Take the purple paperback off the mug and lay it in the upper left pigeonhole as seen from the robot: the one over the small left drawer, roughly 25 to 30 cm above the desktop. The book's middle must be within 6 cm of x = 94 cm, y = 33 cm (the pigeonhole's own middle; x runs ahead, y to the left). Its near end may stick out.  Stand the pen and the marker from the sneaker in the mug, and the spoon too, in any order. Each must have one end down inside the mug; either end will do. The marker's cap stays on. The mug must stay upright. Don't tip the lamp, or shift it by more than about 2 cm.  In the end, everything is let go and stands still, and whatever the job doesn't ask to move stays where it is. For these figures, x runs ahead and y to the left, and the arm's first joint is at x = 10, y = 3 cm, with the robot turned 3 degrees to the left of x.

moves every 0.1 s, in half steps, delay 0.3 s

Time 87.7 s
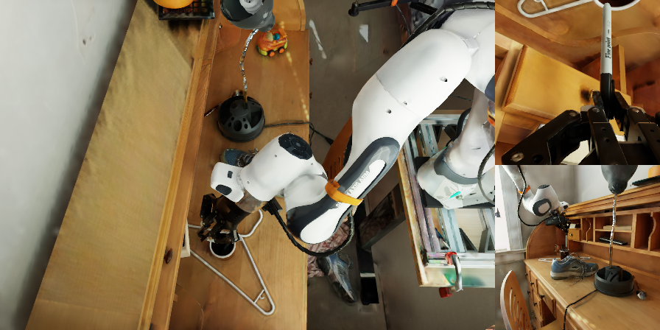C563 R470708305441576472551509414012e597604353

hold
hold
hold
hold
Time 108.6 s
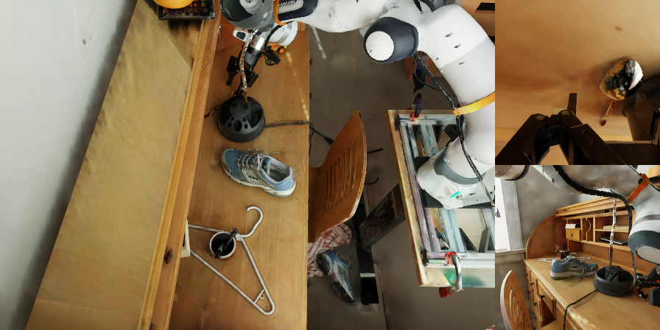C563 R483758456453574452560487421056e593653417

R517508487
R509500489
R505496491
R504496490
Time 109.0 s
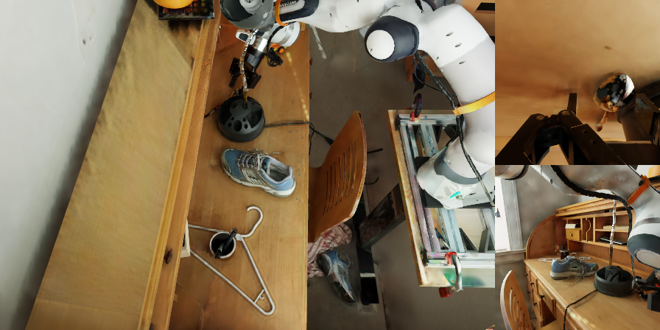C563 R486761455454574451560485421056e593653418

R504496490
R504496490
R504496490501498503468
R504496493499500502468
R502496497499500502471
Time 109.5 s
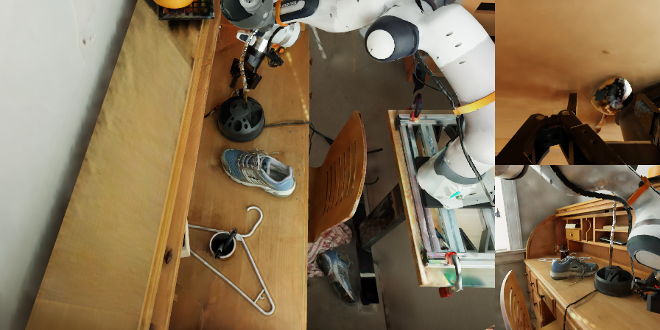C563 R487761455454574451560485422056e593653418

R500498500499502502480
R499498502502502501486
R496498502500500500486
R496498502500500500486
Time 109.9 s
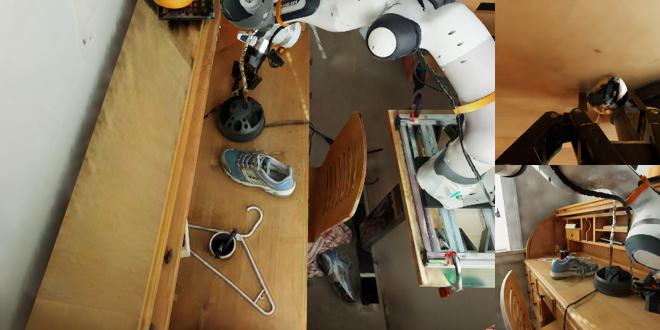C563 R488761454454573450561485422038e594652418

R496498502
R496498502
R496498502
R496498502
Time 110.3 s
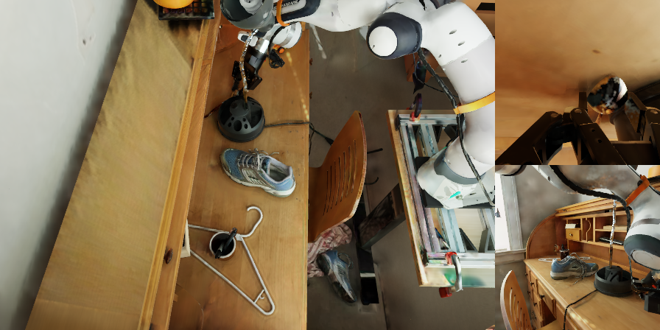C563 R488761454454573450561485422038e594651418

R496498502
R496498502
hold
hold
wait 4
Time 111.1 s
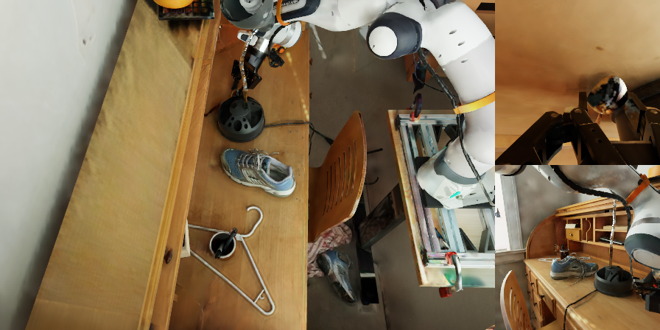C563 R487760454454573450561486422038e594651418

hold
hold
R501504503
R501504503
R501504503
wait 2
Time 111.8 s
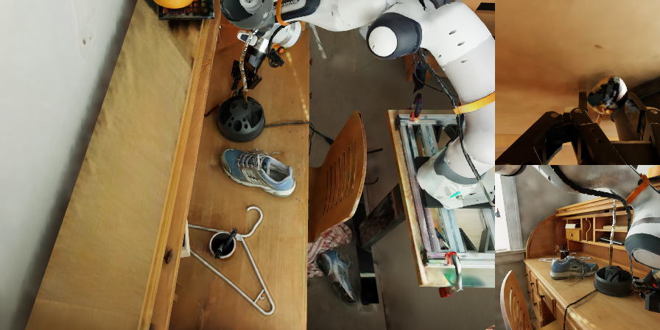C563 R487760454454573450561485422038e594652418

hold
hold
hold
R501482498
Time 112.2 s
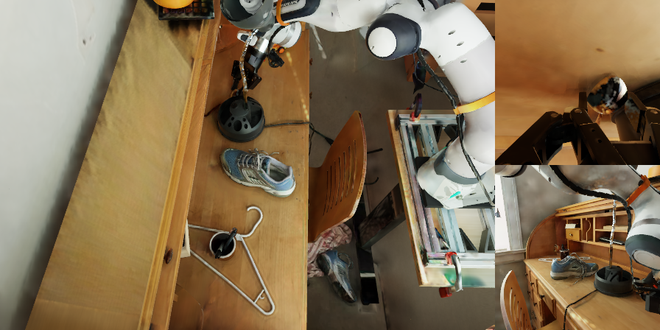C563 R487760454454573450561485422038e594652418

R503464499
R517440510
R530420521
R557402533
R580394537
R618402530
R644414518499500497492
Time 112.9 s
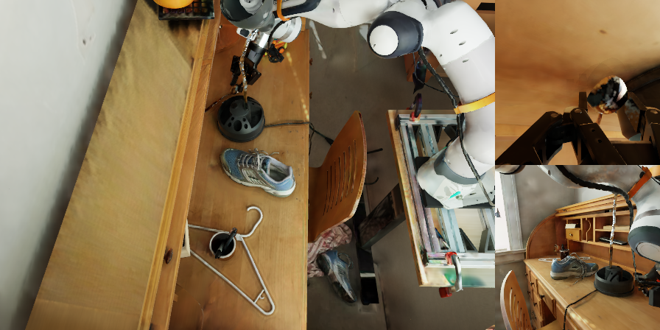C563 R487754457453573450561486422038e595649418

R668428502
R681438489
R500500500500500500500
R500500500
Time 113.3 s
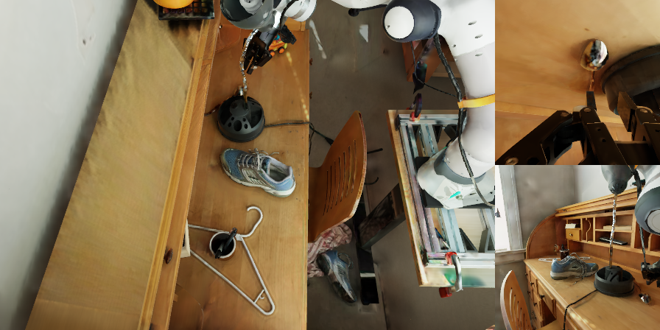C563 R499741465453573451560485421024e602639420

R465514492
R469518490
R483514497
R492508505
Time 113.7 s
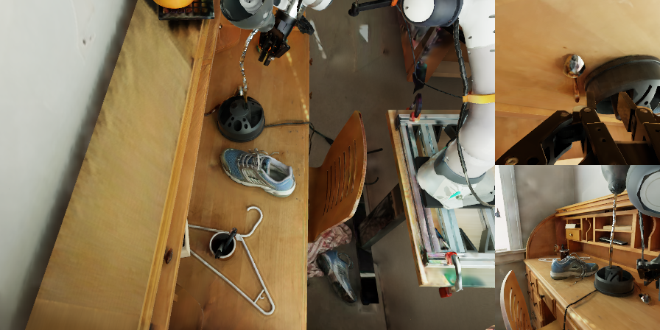C563 R511736468453573451559485421024e608630420

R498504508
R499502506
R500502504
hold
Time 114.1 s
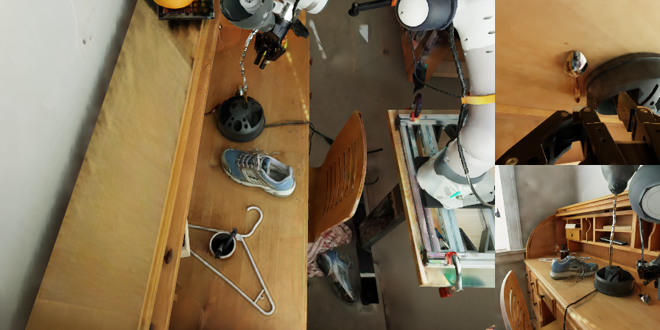C563 R508738466453573450560484422024e606632420

hold
hold
hold
hold
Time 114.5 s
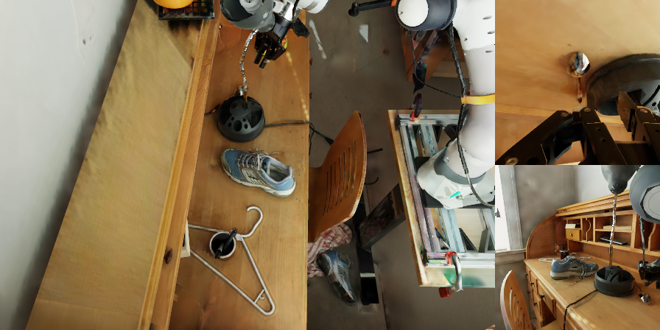C563 R508738467453573451559485421024e607632420

hold
R504500498
R504502498
R482510487502496501494
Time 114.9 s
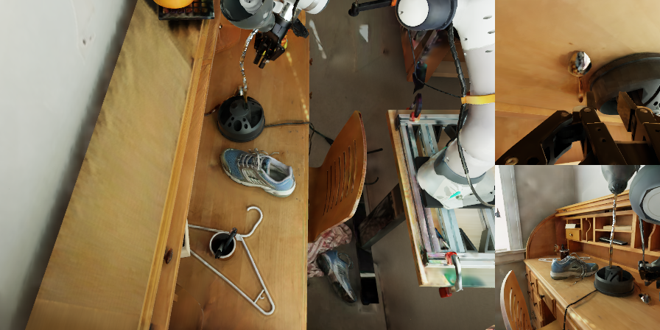C563 R507738467452573451559485421024e607633420

R462520477505494503494
R433532464507490507494
R412544456511486509500
R398550452514484511500
R393554453515482514500
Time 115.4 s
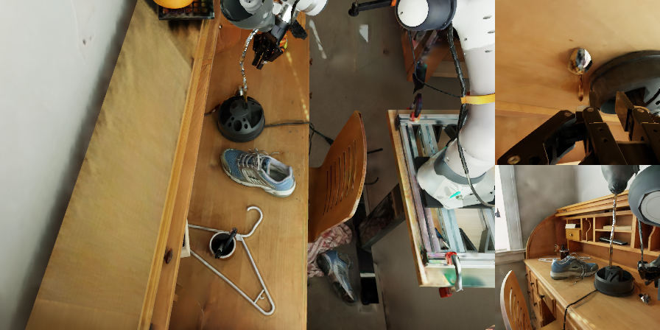C563 R505739465452572451560486421019e606634420

R407556460512486512500
R425558466511488509500
R447558475507492507500
R460556480506494506500
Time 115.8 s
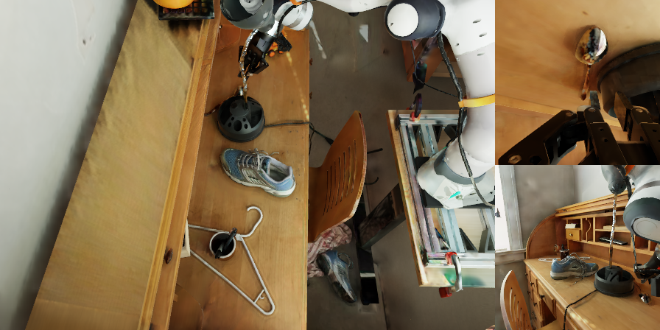C563 R491745456451572451565493424018e600639419

R476538490505494503500
R484522500503496502500
R490508505
R491502506
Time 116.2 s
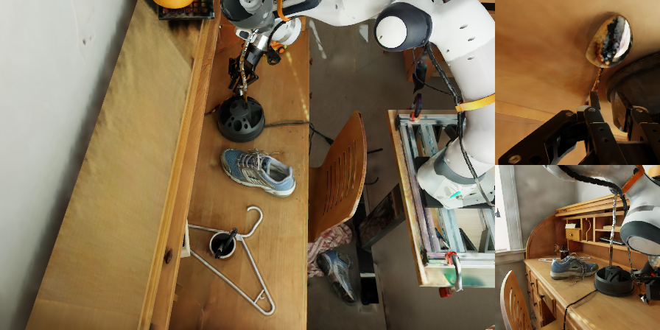C563 R484753451451572451567496426018e595646418

R493500503
R494502501
R496504500
R498506499
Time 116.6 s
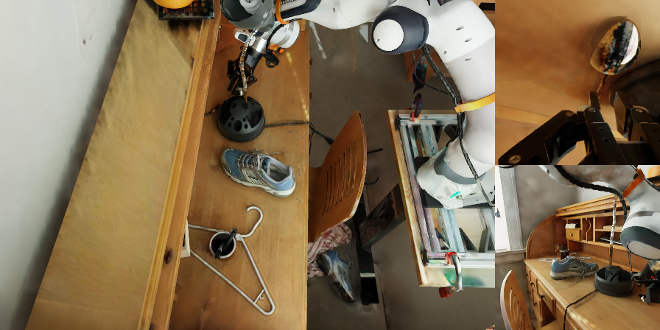C563 R483755451450572452567497426018e595648418

R500504500
R502504501
R504500500
R504498500
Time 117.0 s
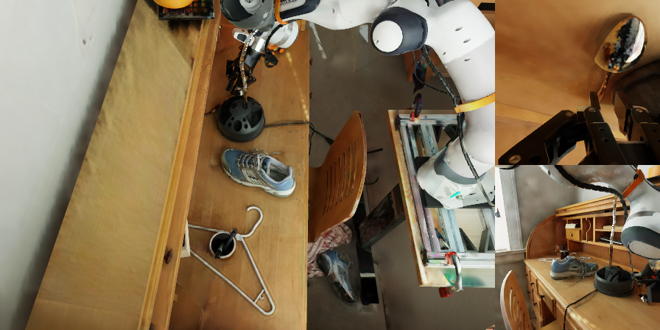C563 R482755451450572452568498427018e594648417

R504498498
R504496498
R502496497
R501496498
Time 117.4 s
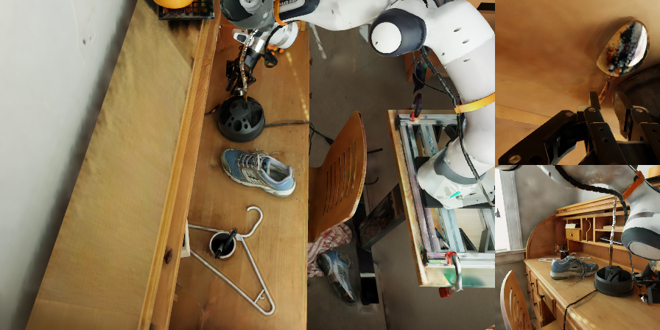C563 R482756451451573452568498427018e594649417

hold
hold
hold
hold
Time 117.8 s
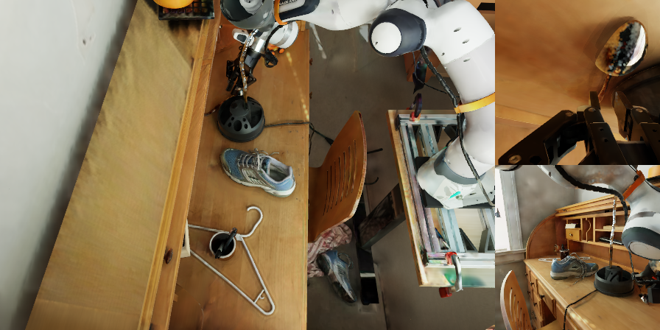C563 R482755451451573452569498427018e594649417

R496510491
R490520482500502500500
R488528481
R489534484
R489534491
R490532501502506501500
R490524505502506504500
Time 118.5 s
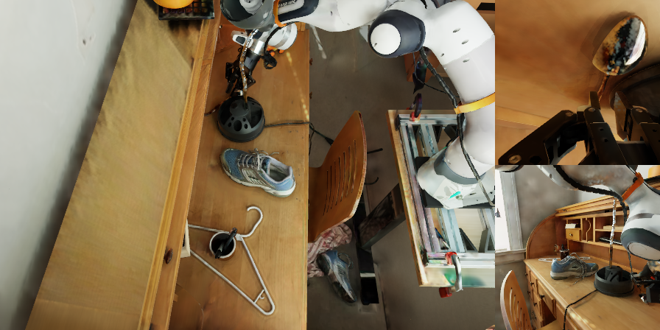C563 R481757449452573451569497428018e593650417

R489518507502506504500
R490514505502504504500
R488512504
R488512504
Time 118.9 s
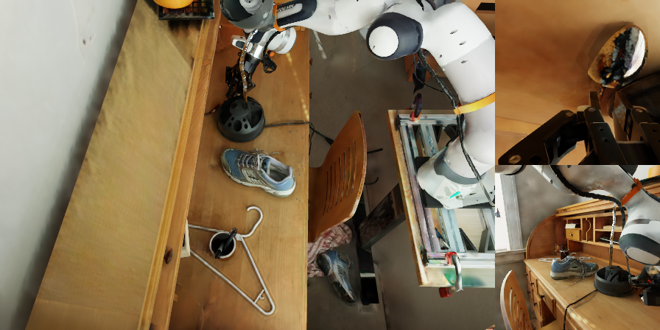C563 R481760448452573451569497428018e593651417

R488512504
R489510503501504503481
R490504501501504503481
R493500500501502503484
R496500500499502502492
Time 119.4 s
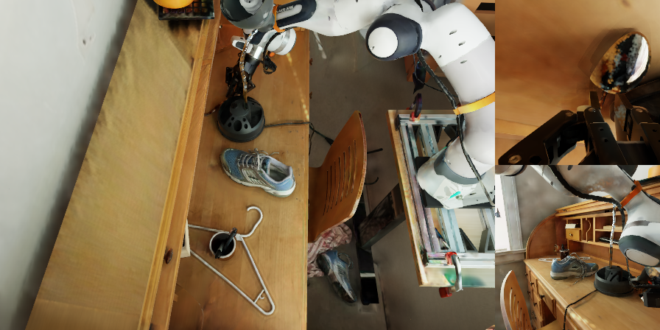C563 R481761448452573452569497428016e592652417

R498500499499502502492
R500500500499500502492
hold
hold
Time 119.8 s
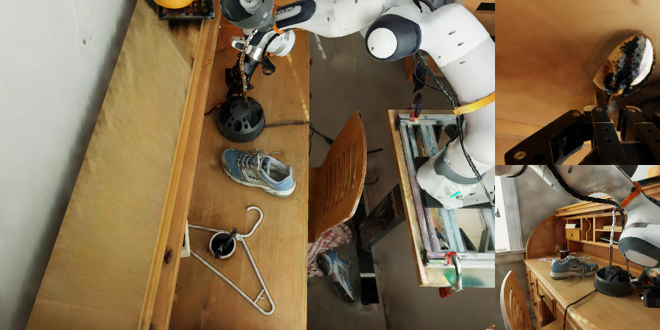C563 R480761448451573452568498427007e592652417

hold
hold
hold
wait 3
R502492501
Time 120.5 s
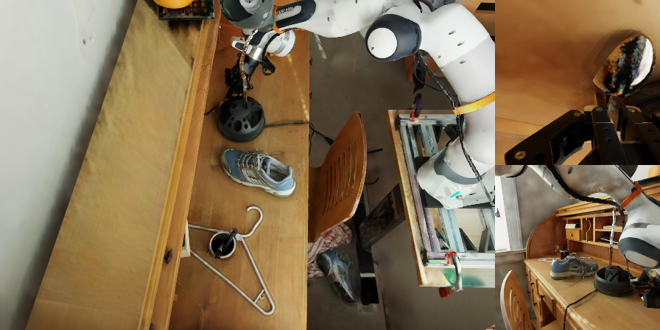C563 R480761448450572452568499427006e592653417

R502484501
R502478501
R501472503
R500472500
R500472500
R501474498
R502476497
R502476497
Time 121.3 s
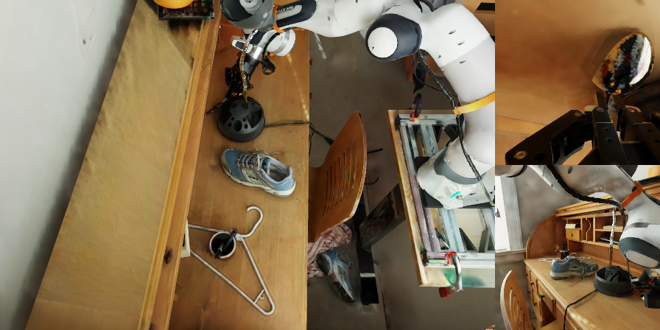C563 R479761449449572453568499426005e593653417

R503476495
R505478496
R506484494
R509492494
R511498493
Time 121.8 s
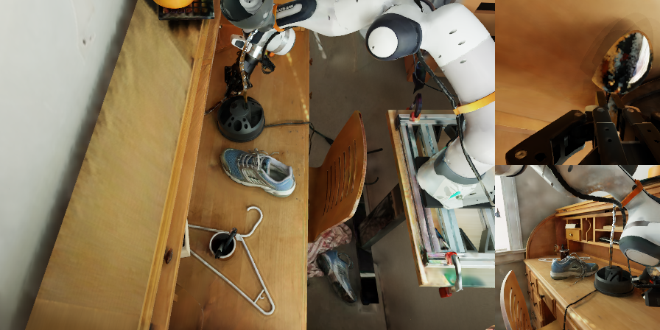C563 R479759449449572453568500427005e593652417

R510504495
R508504498
R504504500
hold
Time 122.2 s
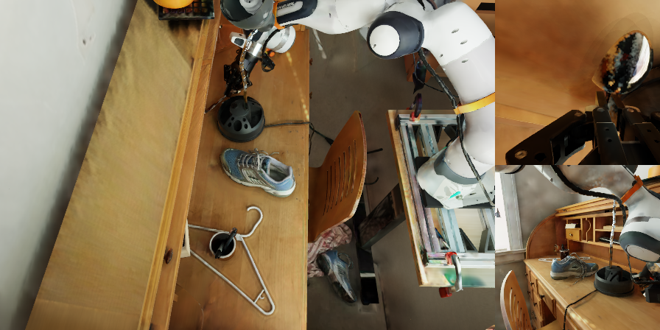C563 R479757449449572452568499427005e593650417

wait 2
R504484509
R507466519
R519442535
R528424546
R547418550
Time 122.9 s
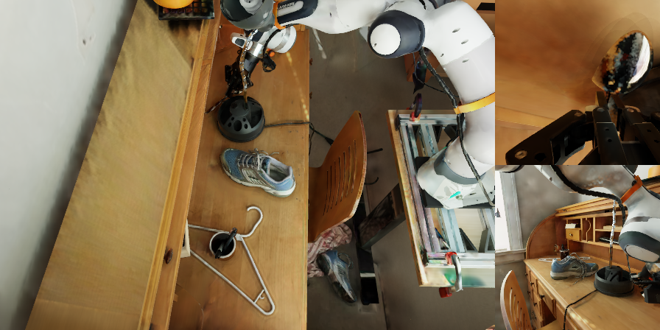C563 R480757449450572452568498427005e593649417

R564420549
R595438532
R619452517
R643466501
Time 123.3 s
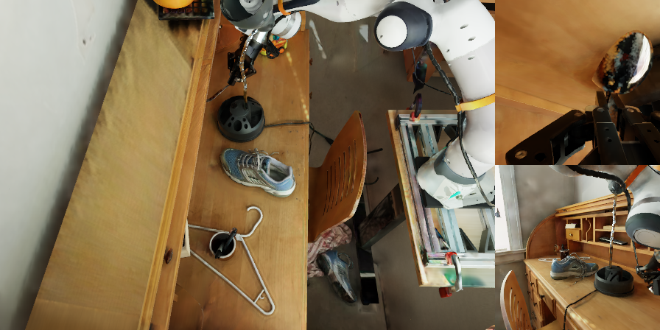C563 R484746456450572452568499427005e597644418

R655468492
R652466478499496502494
R641462469497496505495
R617460440495494504495
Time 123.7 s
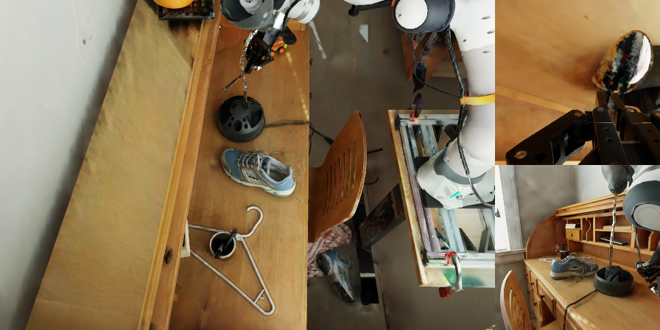C563 R500740461451573452567497426005e606632419

R597458419492490505495
R567454384495484504495
R544448360498480503495
R520444345505476503495
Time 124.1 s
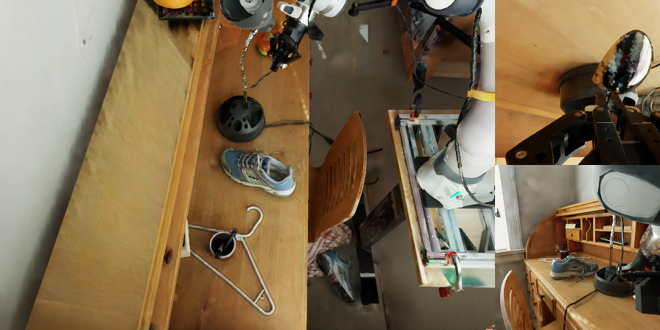C563 R523736458453572449569494428005e616619417

R506442337510472504495
R493444339515470502495
R486446343520470503495
R477450350525468501495
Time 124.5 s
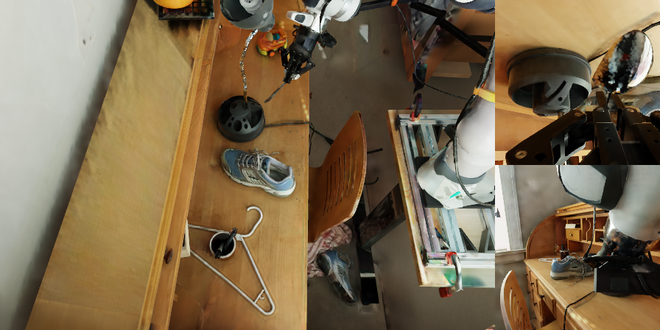C563 R531730439460571442576490436005e620609408

R474454355529468502495
R469456359534466502495
R465456361537466501495
R459456364538466502495
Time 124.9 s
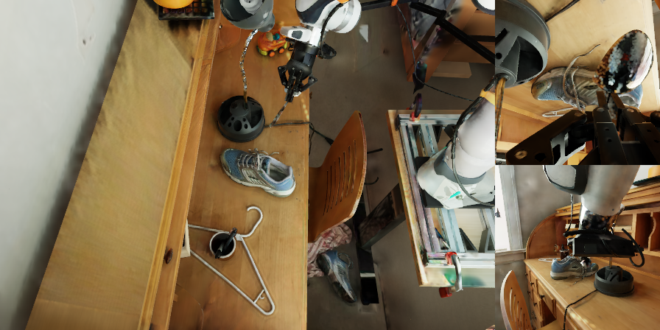C563 R530723414471575440585492449005e621599394

R456454365540468503495
R451454366542468505495
R448454367544468506495
R441454367547466508495
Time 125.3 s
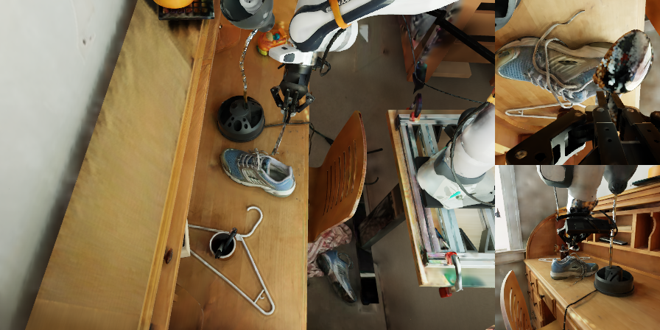C563 R527717391483583447594496465005e622593379

R436454367547466508495
R430454366549466509495
R422452363549468511495
R412452360550468514495
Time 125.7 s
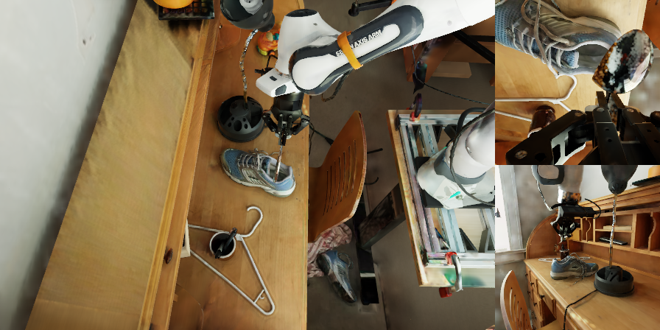C563 R522712370493593463598500482005e624589367

R404450354549468516495
R397454350550468519495
R391462344550468519495
R390474343554470519495
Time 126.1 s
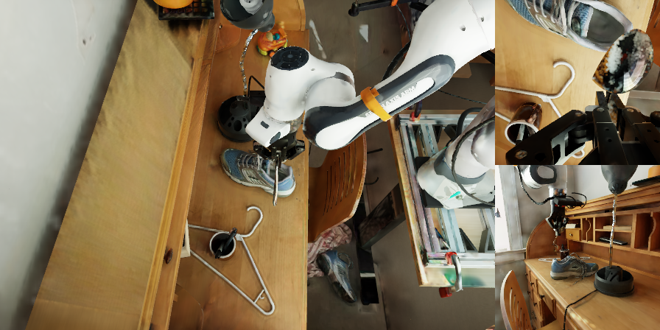C563 R517707351497600491600503501005e624589360

R385482340557472521495
R380502351560478528495
R380520363563482531495e355594430
R387546393555488533495e365600422
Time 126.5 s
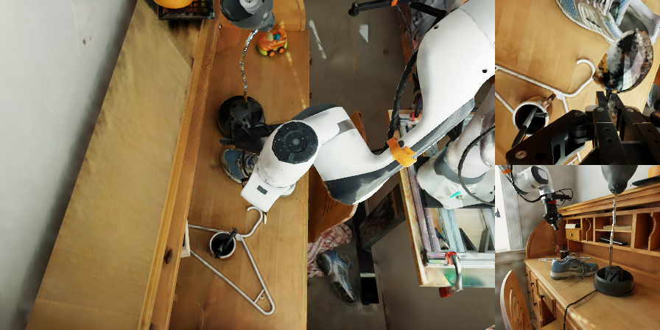C563 R508701332487596524598508520005e618592356

R395566419547492531495
R419558445527496521495
R439542462512500512495
R456520473
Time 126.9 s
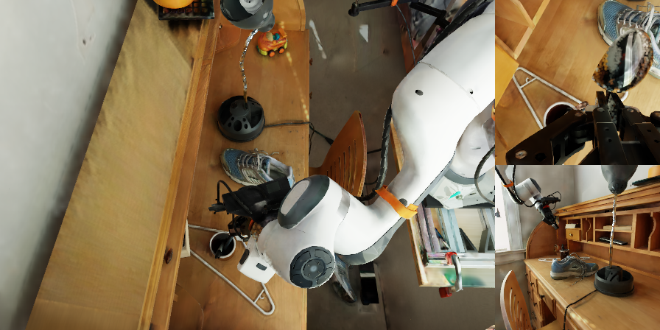C563 R496701316468578554593514534005e603600349

R466504475
R475500473
R481504470
R486510473
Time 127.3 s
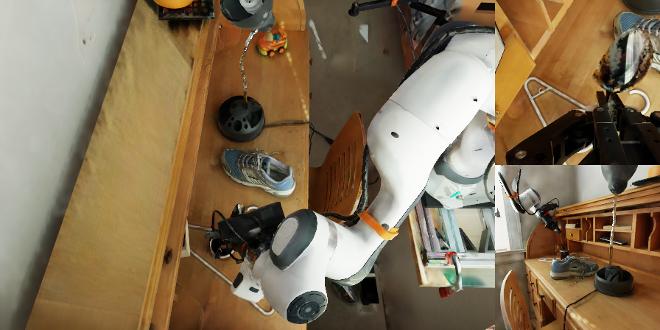C563 R490707314463570561592517536005e595607343

R491512480
R495510490
R497506498
hold
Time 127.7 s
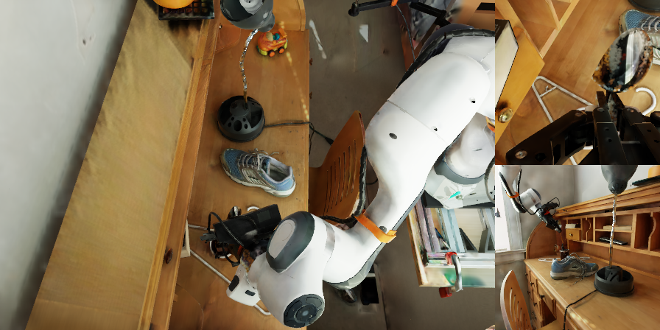C563 R488707312462570560591518536005e594608343

R501496503
R501494503
R501496503
R503496502
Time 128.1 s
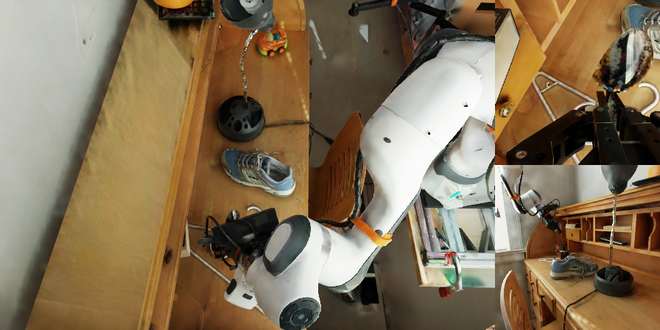C563 R487708310463571560592518536004e593610342

R503496502
R503496502
R503496502
R503496502
R503496502
R503496502
R503496502
R503498502
R503500502
R503502502
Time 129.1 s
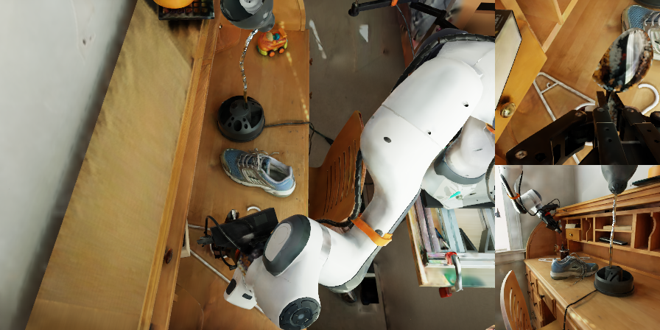C563 R487708310462571560591518536004e593610342

R503502502
hold
hold
hold
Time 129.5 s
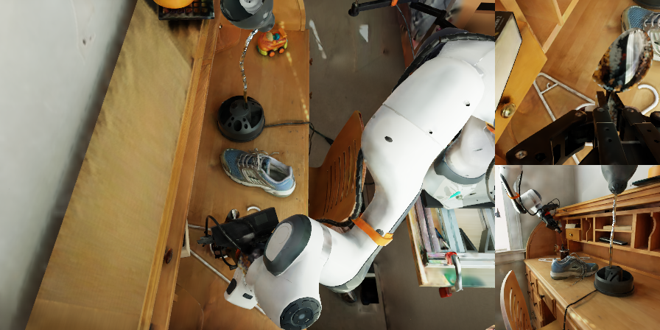C563 R487707311462571560591518537004e593609342

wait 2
R499522497498500499495
R498544496497500498495
R496568491495500497495
R491588488493500496495
R487598483492500498495
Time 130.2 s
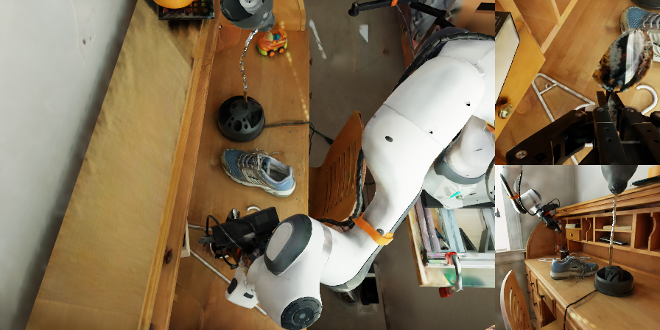C563 R488708311463571560591517537004e593609342

R484600481492498498495
R482588480493500500495
R480574479
R479560478
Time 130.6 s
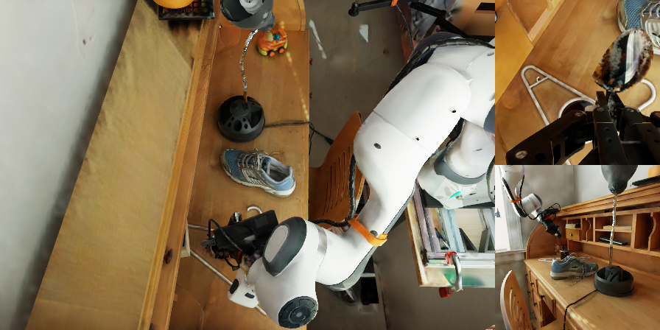C563 R489717311465572560592515537004e590612342

R479552478
R480540479
R482530480
R483522482
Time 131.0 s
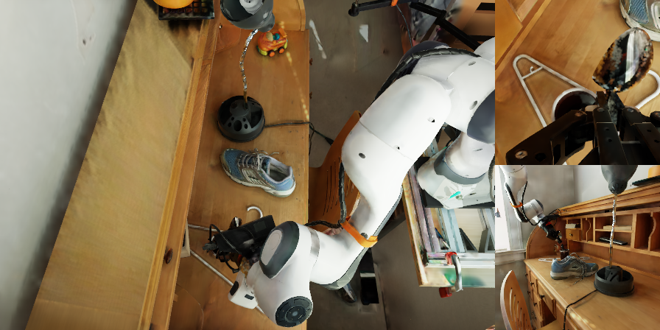C563 R489726311465573559592514537004e587616342

R483518482
R486516484
R488512488
R493508493
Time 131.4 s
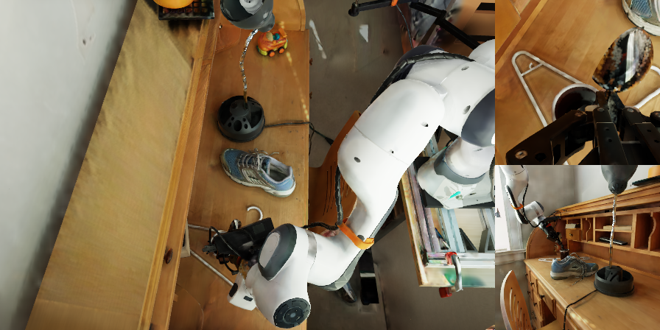C563 R488729310465573558592515537004e586618341

R497502498
hold
R501496503
R503496502
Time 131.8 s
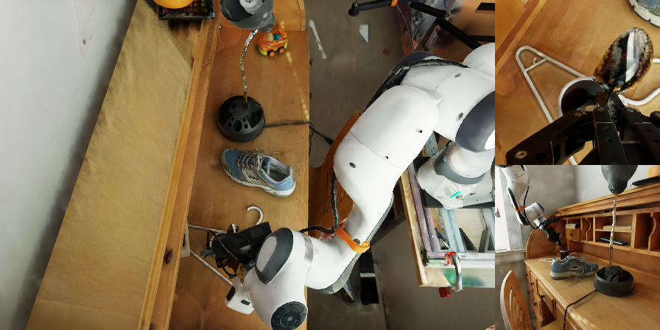C563 R486731308465574557592516536004e584620340

R503496502
R503498502
R503498502
R503498502
R503498502
R503498502
R503498502
R503498502
R503498502
R503498502
R503498502
R503496502
R502496504
R501496503
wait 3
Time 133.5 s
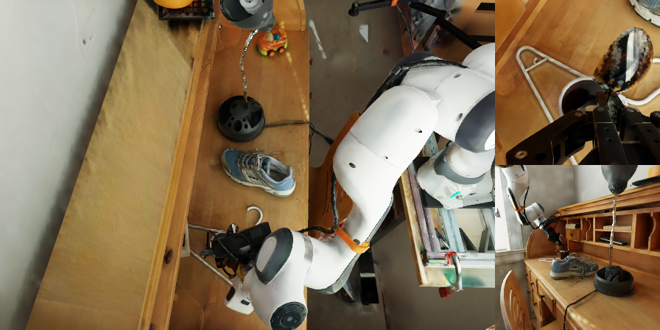C563 R486731308464574557592516536004e584620340

hold
hold
hold
hold
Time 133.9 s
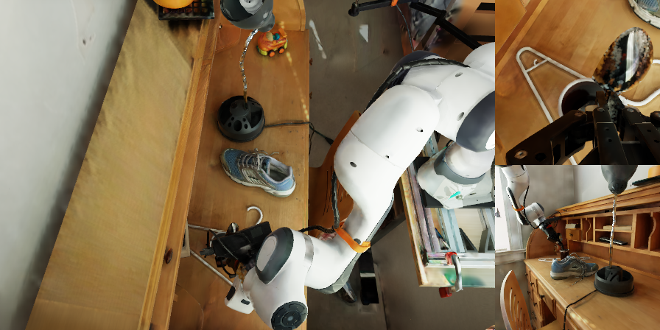C563 R486730309464574558592516536004e585620340

hold
R501502498500498500539
R501502498500498500539
R501502498501500498537
R500500500501500498529
